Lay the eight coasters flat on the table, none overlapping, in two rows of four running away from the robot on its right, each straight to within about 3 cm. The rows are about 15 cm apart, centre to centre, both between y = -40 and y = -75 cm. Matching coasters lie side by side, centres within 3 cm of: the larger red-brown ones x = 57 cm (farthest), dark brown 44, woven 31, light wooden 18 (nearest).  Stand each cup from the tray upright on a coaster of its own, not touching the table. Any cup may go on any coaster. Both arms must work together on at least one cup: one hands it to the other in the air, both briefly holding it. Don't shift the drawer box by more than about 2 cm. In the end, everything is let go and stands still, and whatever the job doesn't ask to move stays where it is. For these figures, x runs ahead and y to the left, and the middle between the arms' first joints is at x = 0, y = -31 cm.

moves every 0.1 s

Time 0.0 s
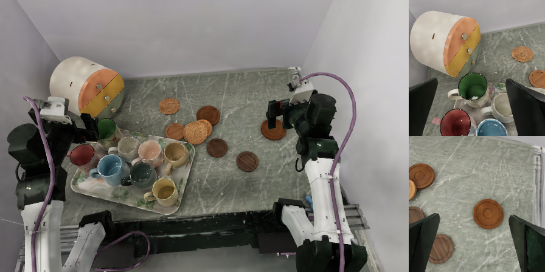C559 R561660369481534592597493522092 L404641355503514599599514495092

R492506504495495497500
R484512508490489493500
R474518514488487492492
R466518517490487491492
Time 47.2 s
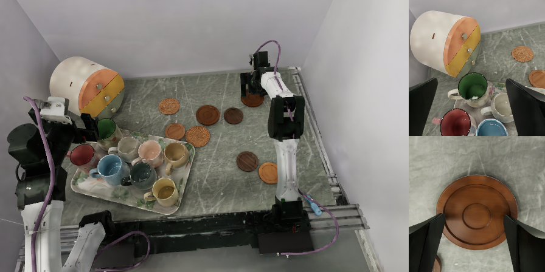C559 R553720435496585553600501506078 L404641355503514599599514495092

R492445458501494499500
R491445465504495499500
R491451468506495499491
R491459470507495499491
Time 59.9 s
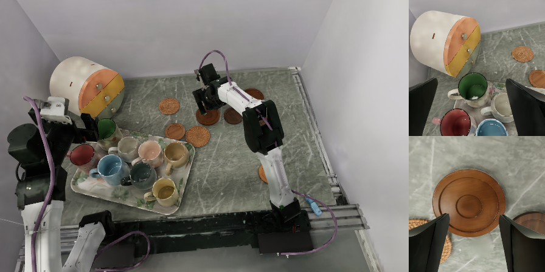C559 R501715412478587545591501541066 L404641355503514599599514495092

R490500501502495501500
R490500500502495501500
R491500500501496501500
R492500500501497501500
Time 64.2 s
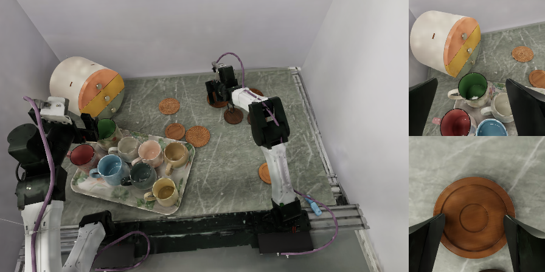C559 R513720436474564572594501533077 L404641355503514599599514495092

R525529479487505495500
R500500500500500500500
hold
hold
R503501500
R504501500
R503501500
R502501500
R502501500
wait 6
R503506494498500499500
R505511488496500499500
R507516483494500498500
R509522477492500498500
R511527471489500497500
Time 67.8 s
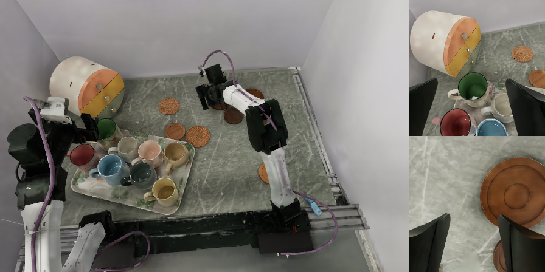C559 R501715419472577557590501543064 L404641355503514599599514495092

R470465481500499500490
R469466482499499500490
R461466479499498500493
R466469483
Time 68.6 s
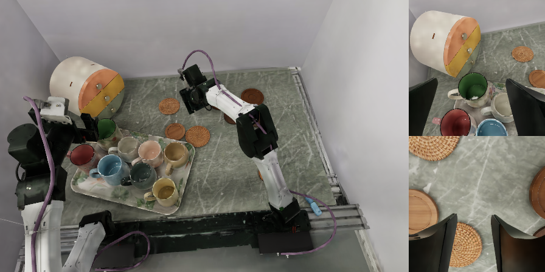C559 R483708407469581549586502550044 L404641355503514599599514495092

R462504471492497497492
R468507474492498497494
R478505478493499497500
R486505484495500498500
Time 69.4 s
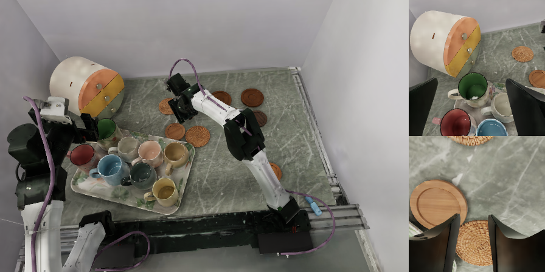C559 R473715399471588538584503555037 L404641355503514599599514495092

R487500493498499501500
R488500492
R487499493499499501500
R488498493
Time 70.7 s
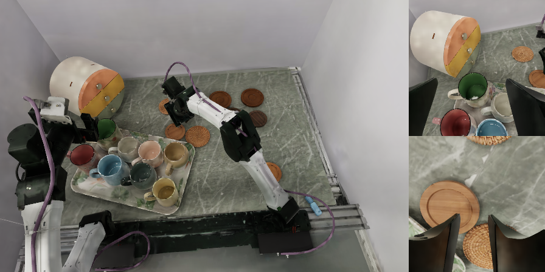C559 R469717396471588537583504555037 L404641355503514599599514495092

R502498501
R502498501
R501498501
R501498501
R501498501
R501498501
R501498501
R501498501
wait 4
R500505499499499500500
R500512498
R501519497498499499500
R502525496
R502527497498499498500
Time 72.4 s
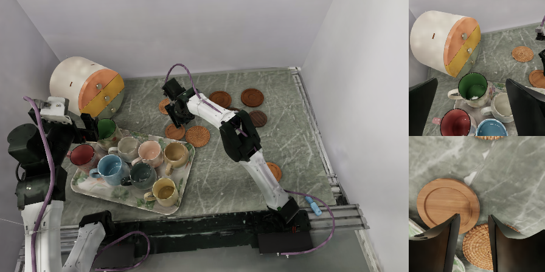C559 R470720395472589535583504555037 L404641355503514599599514495092

R502529498497499498500
R501529499497499498500
R501534498497499497500
R501534498497499497500
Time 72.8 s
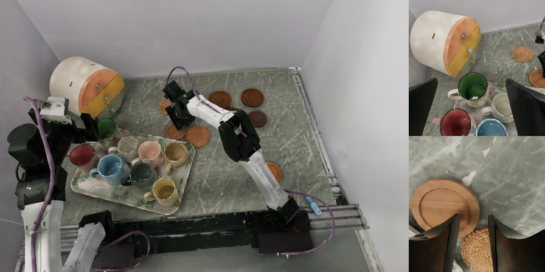C559 R470723395472590534583505555037 L404641355503514599599514495092

R501531499497499497500
R502530499497500497482
R502530499497500497482
R503529498497500497487
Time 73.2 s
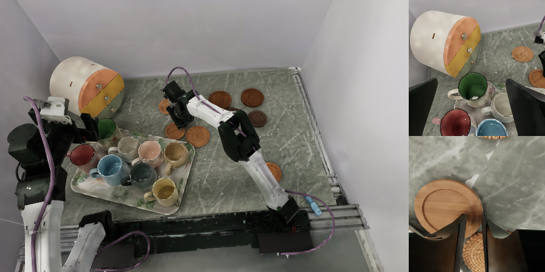C559 R469723395471589534583506556020 L404641355503514599599514495092

R505530498497500496500
R505530498497500496500
R505530497497500496500
R505530497497500496481
R505529496497500495481
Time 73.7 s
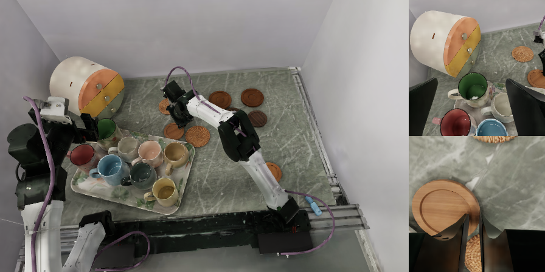C559 R468723396470589535583506556012 L404641355503514599599514495092

R506529495496500495488
R507529495496500495490
R508529495496500495490
R507529495496500495490
R508527494496500495490
R508527494496500495490
R507519499497500496490
R507511503498500497490
R506504508499500498490
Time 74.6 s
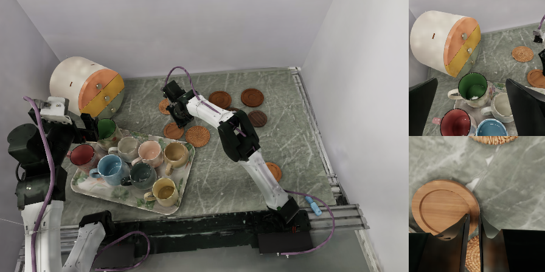C559 R468723396470589535583506556011 L404641355503514599599514495092

R505497512500500498490
R507486514501500499490
R509475514
R513463510
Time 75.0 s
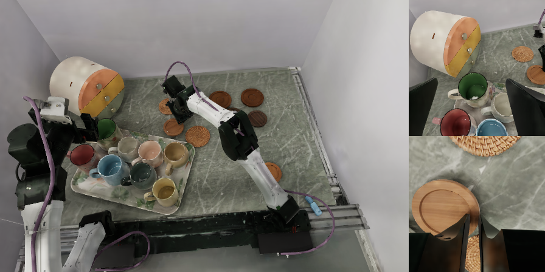C559 R468718400469588537583506555011 L404641355503514599599514495092

R516456506
R515471499498499498490
R513490495497498497490
R510507494496498496490
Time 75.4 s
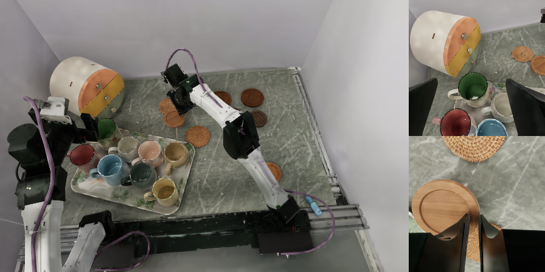C559 R470708403469587539583505555011 L404641355503514599599514495092

R507508495497498497490
R500500500500500500490
R500500500
hold
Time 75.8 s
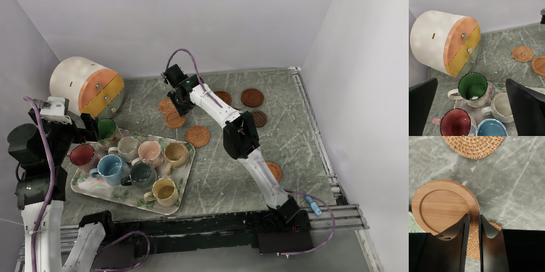C559 R471708402470587538583505555011 L404641355503514599599514495092

hold
hold
R499498501
R499498501
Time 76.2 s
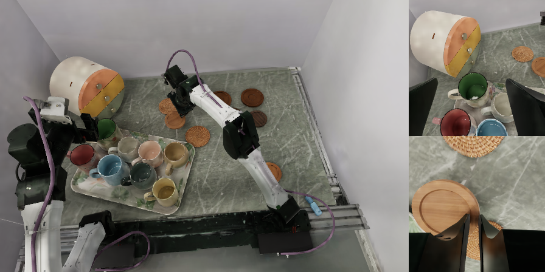C559 R471709402470588538583505555011 L404641355503514599599514495092

R499497501
R499497501
R499495501
R499493502
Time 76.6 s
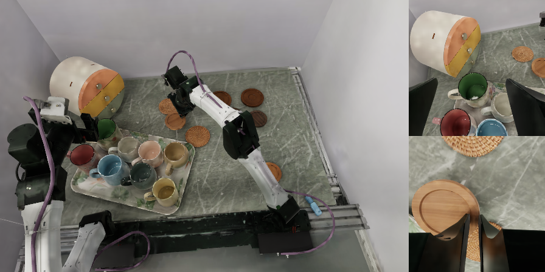C559 R471710402470588537583505555011 L404641355503514599599514496092

R499493502
R499493502
R499493501
R499493501
R499493501
R499493501
R499493501
R499494501
R500494501
R500495500
R500496500
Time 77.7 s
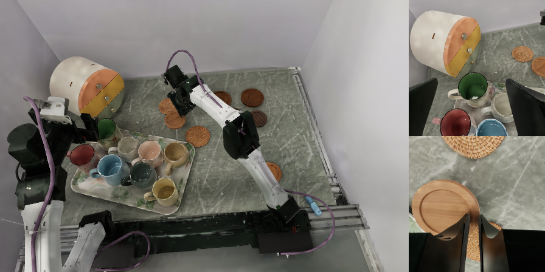C559 R471709402470587538583505555011 L404641355503514599599514496092

hold
hold
hold
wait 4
R509496492499499499490
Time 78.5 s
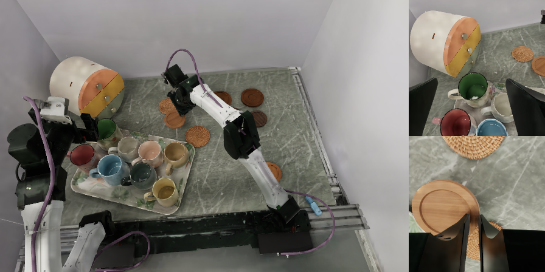C559 R471708402469587538583505555011 L404641355503514599599514496092

R518491485499498499490
R529490478499497498490
R535489478501497499490
R537493481503496500490
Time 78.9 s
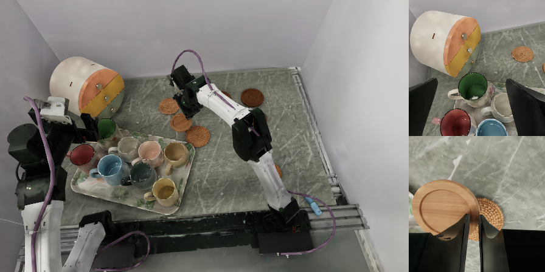C559 R480703395471588536583504556011 L404641355503514599599514496092

R538501482502496500490
R529507487501496500490
R528511486501496500490
R530512484501496500490
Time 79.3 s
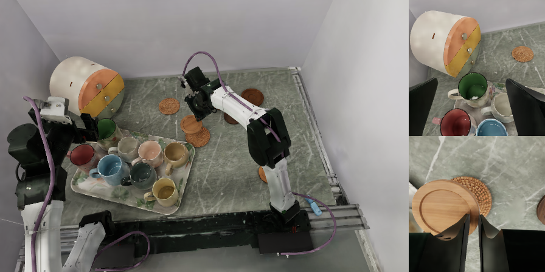C559 R490702390470588538582504557011 L404641355503514599599514496092

R532514479499495499490
R534510477500496499490
R533508477501496499490
R534511472500495499490
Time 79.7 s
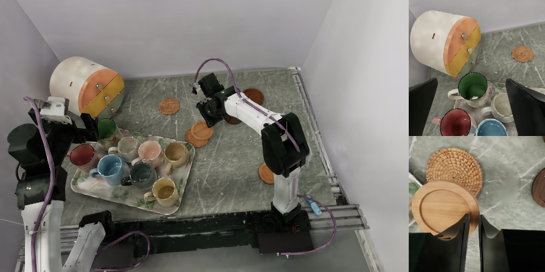C559 R502702382470588538581503558011 L404641355503514599599514496092

R524512479499495499490
R522512478499496499490
R522514474499496499490
R528518463498496498490
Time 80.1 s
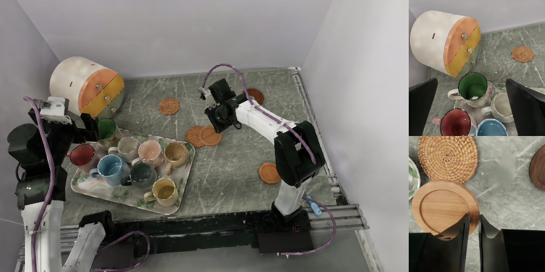C559 R509702375469587538580502560011 L404641355503514599599514496092

R523515470497496498490
R520512472498496499490
R519514470498496499490
R524520458496496498490
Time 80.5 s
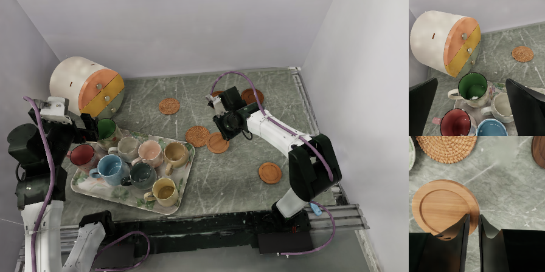C559 R516701367468586539579502561011 L404641355503514599599514496092

R519518466496497498490
R516515468497497498490
R516517465496497498490
R520523456494496497490
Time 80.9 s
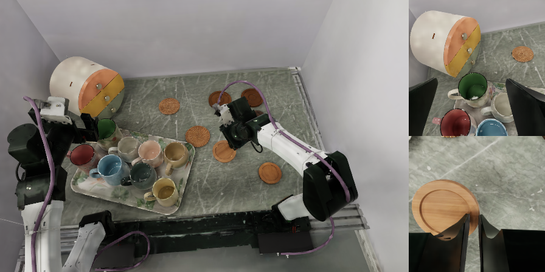C559 R522701358467586540578501562011 L404641355502514599599514496092

R522526452494496497490
R521528453494496497490
R520531455493496496490
R515538466493496496490
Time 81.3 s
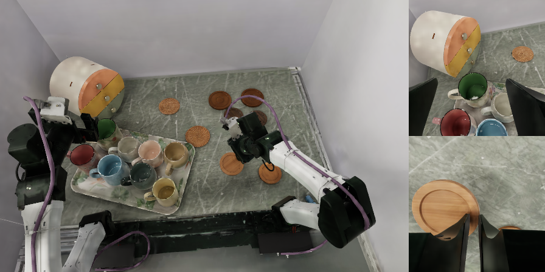C559 R528704346466585541577500563011 L404641355502514599599514496092

R510542477493496496490
R506544484493496496490
R504541490494497497490
R501531494495497498490
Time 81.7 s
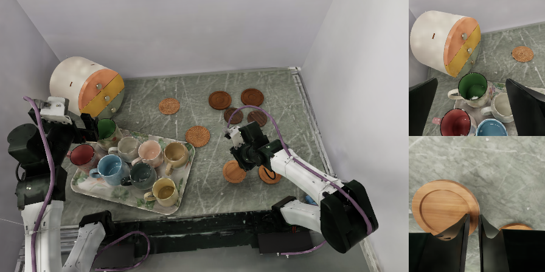C559 R530711343467586538576500564011 L404641355502514599599514496092

R501529495495497498490
R501528494495497498490
R502530493495498497490
R503531491494498497490
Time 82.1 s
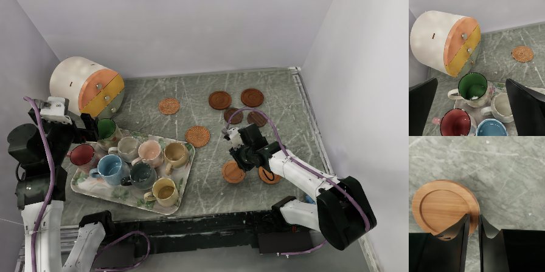C559 R529714343467586539576500565011 L404641355502514599599514496092

R503530491494498497490
R503529492494498497490
R503528491494498497490
R503525491494498497490
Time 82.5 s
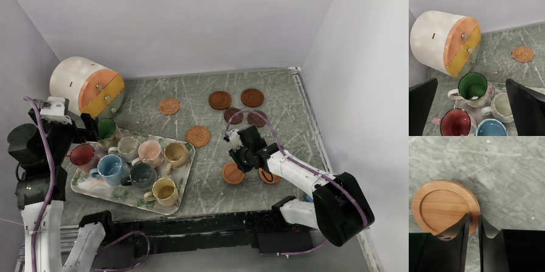C559 R529717344467586539576500565011 L404641355502514599599514496092

R504522490494498497490
R504520490494498497490
R504520489494498497490
R504521489493498497490
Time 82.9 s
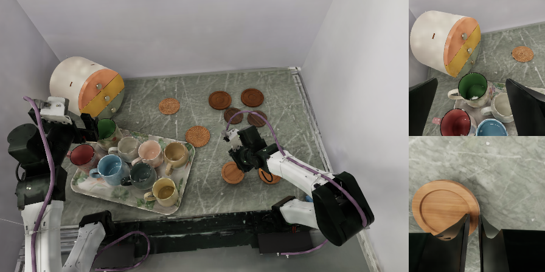C559 R529718344466586540576500565011 L404641355502514599599514496092

R504521488493498497490
R504518489494498497490
R502511493496498498490
R500503498
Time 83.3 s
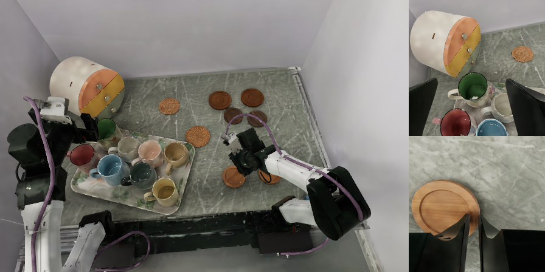C559 R530722342468588535575501566011 L404641355502514599599514496092

R502503499
R502502498
R502502498
R502502498
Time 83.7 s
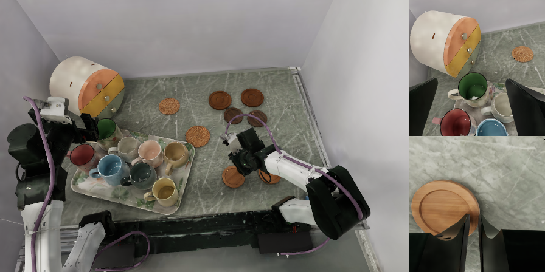C559 R529722342467588534575502567011 L404641355502514599599514496092

R503502498
R503501499
R502500499500501499492
R501500499500501499492
R501500499500501500492
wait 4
R501500499500501500516
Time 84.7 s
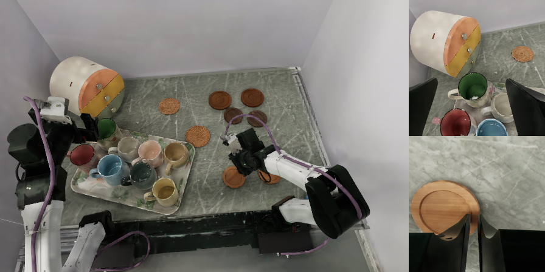C559 R530722341468588534574502567009 L404641355502514599599514496092

R501500499500501500516
R500500499500500500514
R500499500
hold
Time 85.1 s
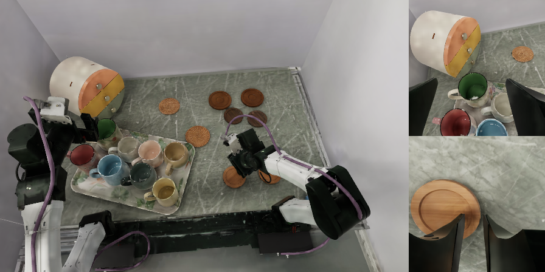C559 R530723341468588534575501566024 L404641355502514599599514496092

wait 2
R499487499
R499475500
R490459509500498500500
R479445524
